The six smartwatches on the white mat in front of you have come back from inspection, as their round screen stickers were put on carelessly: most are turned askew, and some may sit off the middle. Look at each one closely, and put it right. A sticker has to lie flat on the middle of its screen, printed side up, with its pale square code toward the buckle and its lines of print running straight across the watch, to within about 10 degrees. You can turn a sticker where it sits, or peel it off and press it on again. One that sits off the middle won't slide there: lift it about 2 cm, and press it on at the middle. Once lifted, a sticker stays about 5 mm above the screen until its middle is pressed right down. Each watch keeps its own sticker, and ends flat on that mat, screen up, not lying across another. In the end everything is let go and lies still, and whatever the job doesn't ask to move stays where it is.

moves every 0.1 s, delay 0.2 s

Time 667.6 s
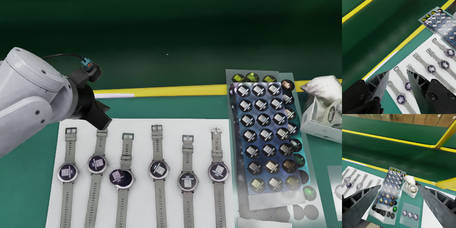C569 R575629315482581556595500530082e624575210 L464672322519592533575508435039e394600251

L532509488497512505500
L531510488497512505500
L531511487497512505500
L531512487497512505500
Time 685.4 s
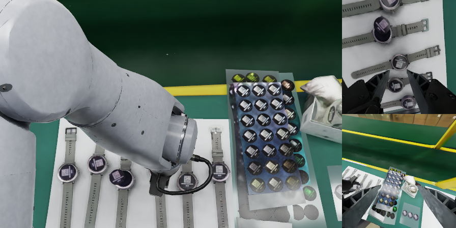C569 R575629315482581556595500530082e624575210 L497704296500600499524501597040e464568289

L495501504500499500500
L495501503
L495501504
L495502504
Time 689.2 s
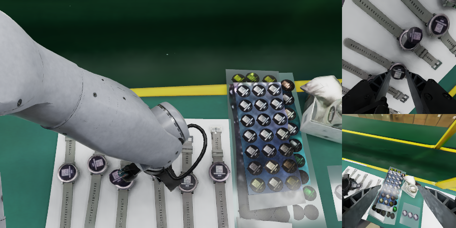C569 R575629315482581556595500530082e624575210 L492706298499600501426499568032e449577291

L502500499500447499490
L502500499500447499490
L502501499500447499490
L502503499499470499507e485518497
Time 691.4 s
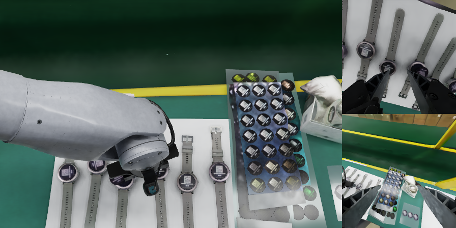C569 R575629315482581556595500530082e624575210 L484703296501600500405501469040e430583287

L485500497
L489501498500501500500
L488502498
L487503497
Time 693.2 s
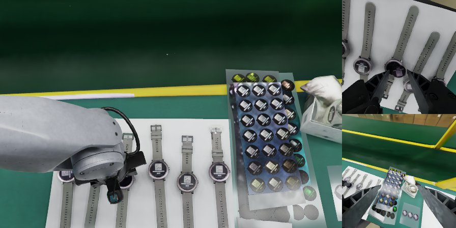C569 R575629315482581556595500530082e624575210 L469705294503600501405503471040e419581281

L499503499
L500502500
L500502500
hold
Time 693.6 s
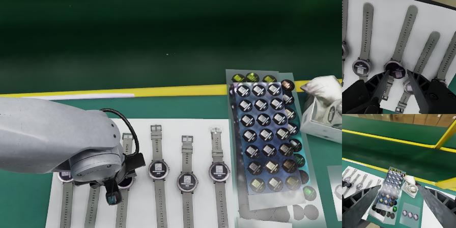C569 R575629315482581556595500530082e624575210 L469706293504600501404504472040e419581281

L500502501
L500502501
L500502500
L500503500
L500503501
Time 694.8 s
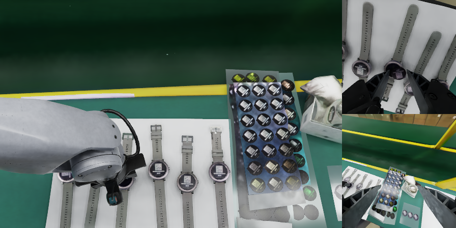C569 R575629315482581556595500530082e624575210 L470707293504600501404504472038e419582281

L500500500500500500492
L500500500500500500494
L500500500500500500494
L500500500500500500494
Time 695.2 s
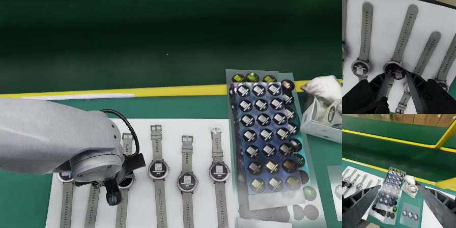C569 R575629315482581556595500530082e624575210 L469707293504600501404504472031e419581281

L500500500500500500504
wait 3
L500493500
L500485500
L503487500500503501500
L506493500500505501500
L507497499500506501500
L506497499500505502500
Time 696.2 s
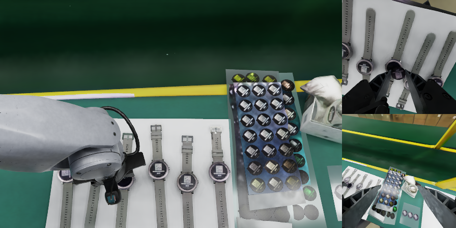C569 R575629315482581556595500530082e624575210 L470703293503600500404503474031e419579280

L506497498500505502500
L506497498500505501500
L505498499500505501500
L503499500500516501500
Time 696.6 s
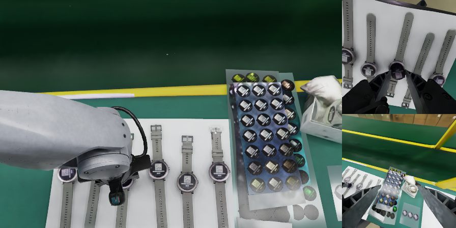C569 R575629315482581556595500530082e624575210 L472702292501600500402501481031e422578282

L502499500500528500500
L499500500500531500500
L499500500500530501500
L499500500500517501500
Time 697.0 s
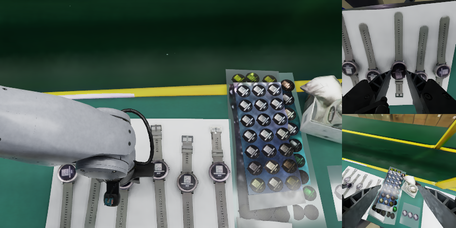C569 R575629315482581556595500530082e624575210 L473701292501600500401501510031e425576284

L499500500500504500500
hold
hold
hold
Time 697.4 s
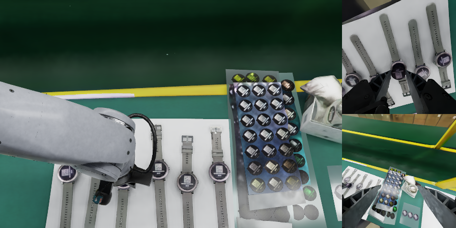C569 R575629315482581556595500530082e624575210 L473701292500600500405500531031e428574284

hold
L500502499
L500504499
L500506499500499500500
L500505500
L500505500
L500506500
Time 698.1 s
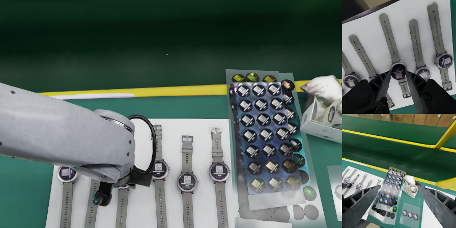C569 R575629315482581556595500530082e624575210 L473703292500600500405500530031e428575285

L500506500500499500500
L500505500
L500505500
L500505500
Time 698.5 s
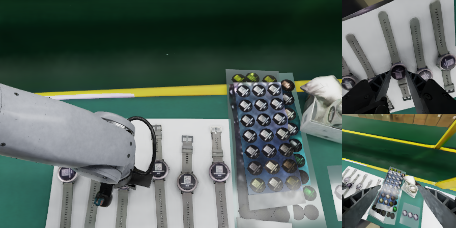C569 R575629315482581556595500530082e624575210 L473705292500600500404500529031e428576285

L500504500500500500507
L500503501
L500503500
L500503500
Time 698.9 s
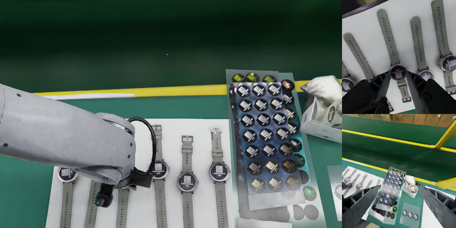C569 R575629315482581556595500530082e624575210 L473706292500600500404500529032e428577285

L500503500
L500502500
L500503500
L500500500
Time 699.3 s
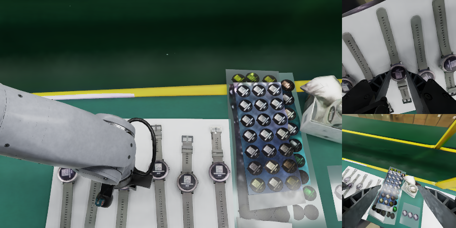C569 R575629315482581556595500530082e624575210 L473707292500600500404500529032e429578285

hold
hold
hold
L500501500500500500514
L500501500500500500507
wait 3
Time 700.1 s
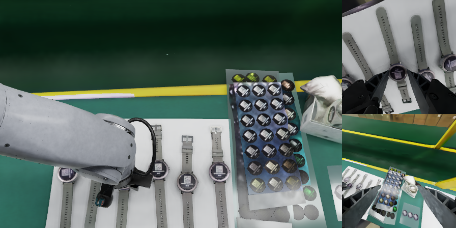C569 R575629315482581556595500530082e624575210 L473707292500600500404500529039e429578285

hold
hold
L500495500
L500489500
L488489508
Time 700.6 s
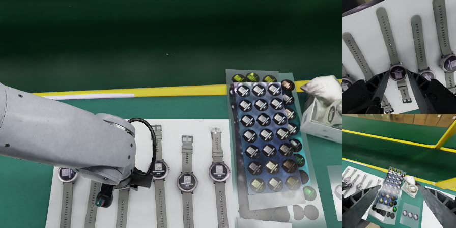C569 R575629315482581556595500530082e624575210 L473706292500600500404500529039e428577285

L479492516
L475495518501500500500
L486496511
L489500508
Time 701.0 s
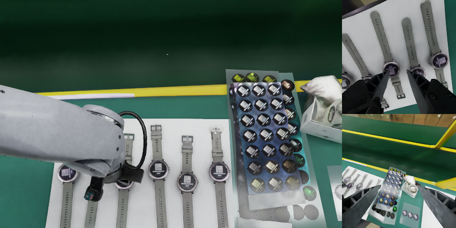C569 R575629315482581556595500530082e624575210 L467703295501600500405501531039e425574283

L490503508
L488503509
L490503507500500500500
L492502506
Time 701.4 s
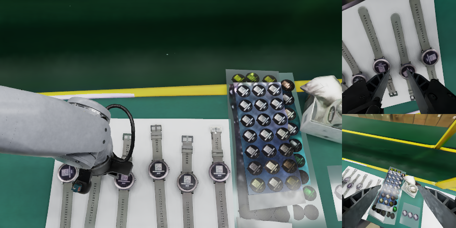C569 R575629315482581556595500530082e624575210 L463703298501600500405500531039e423573282

L494502504
L495502503
L495502503
L495501504
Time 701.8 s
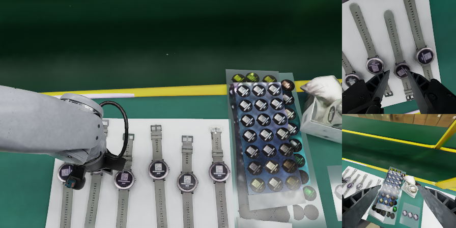C569 R575629315482581556595500530082e624575210 L460705300501600500405500531039e422574281

L495501504500501500500
L496501503
L498500501
hold
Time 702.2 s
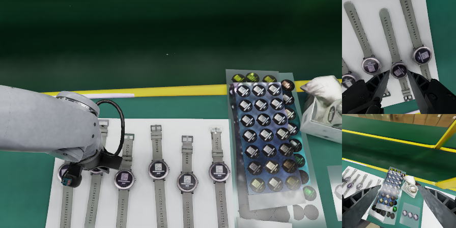C569 R575629315482581556595500530082e624575210 L458705301501600500405500532039e421574281

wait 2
L499502501
L499503501499499500500
L499503501
L501502501
L502502500
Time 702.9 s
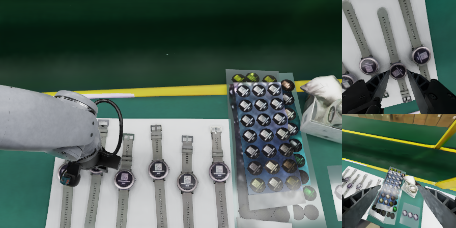C569 R575629315482581556595500530082e624575210 L457706301500600499405501531039e421574281

L502501500
L501501501
L501501502
L501502501
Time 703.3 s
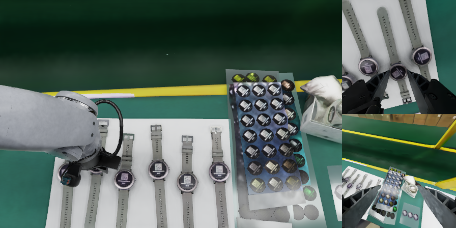C569 R575629315482581556595500530082e624575210 L457706301500600499405501531039e421575281

L501502501
L500500500
hold
L500499500
hold
L500500500500500500482
L500500500500500500482
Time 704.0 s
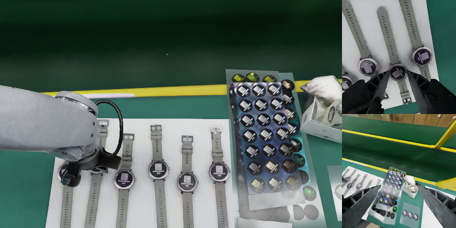C569 R575629315482581556595500530082e624575210 L457707301501600499405501531038e421575281

L500500501500500500490
L500500501500500500490
L500500501500500500490
hold
L500498500501495501490
L500496500501490501490
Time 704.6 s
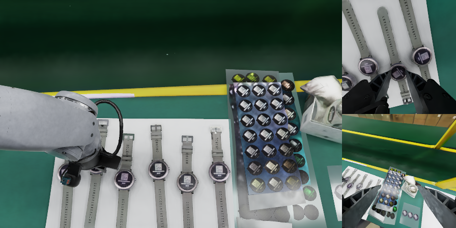C569 R575629315482581556595500530082e624575210 L457707301501600499405501531031e421575281

L502496499500473500490
L502498500500457500490
L502500500500453499490
L502501500501454499490
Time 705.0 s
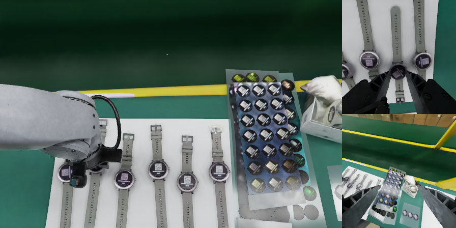C569 R575629315482581556595500530082e624575210 L457705301499600500400499500031e419576280

L501500500500453500490
L502500499500453499490
L502502500500474499507
L501504499500494499500
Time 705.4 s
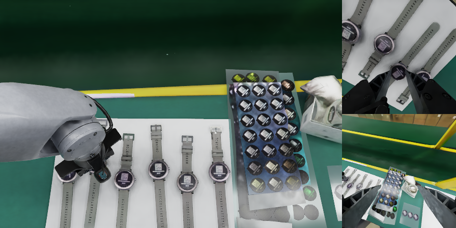C569 R575629315482581556595500530082e624575210 L457705301499600500430500428031e414581277

L501503500
L501502500
L501501500500500500514
L501500500500500500508
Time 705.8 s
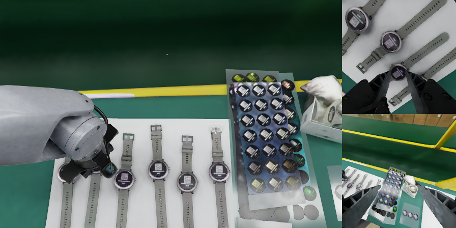C569 R575629315482581556595500530082e624575210 L457706301500600500434500425031e412584276

hold
hold
hold
hold
